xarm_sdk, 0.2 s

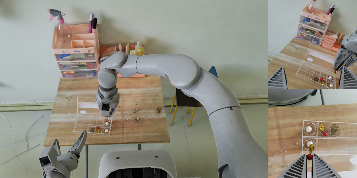R 521 126 74, 10 10 -99, 6 99 11, 11. L 345 257 172, 93 0 -35, 11 -94 31, 119. Camera -123 5 995, 66 -1 -75, -3 -100 -1
right.set_servo_cartesian([521.4, 125.8, 73.6, 173.6, 5.6, 175.8])
right.set_gripper_position(78)
left.set_servo_cartesian([345.0, 256.6, 171.6, 138.9, -61.9, 44.4])
left.set_gripper_position(842)

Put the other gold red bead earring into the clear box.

right.set_servo_cartesian([503.0, 185.3, 71.3, 171.4, 2.8, 163.2])
right.set_gripper_position(42)
left.set_gripper_position(841)
